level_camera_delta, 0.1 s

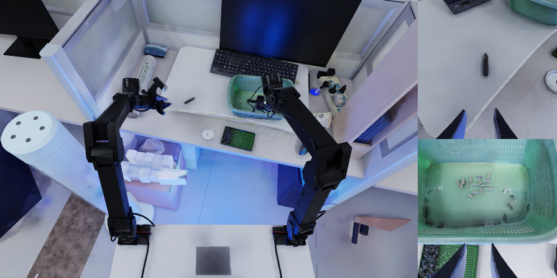R 248 740 599, 11 82 56, 98 -1 -17, 26. L -170 804 666, 66 57 49, 61 -4 -79, 30. Camera 873, 2 86 51, 100 -2 0

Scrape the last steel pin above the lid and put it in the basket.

R501498490500501499501 L504490502504502498499
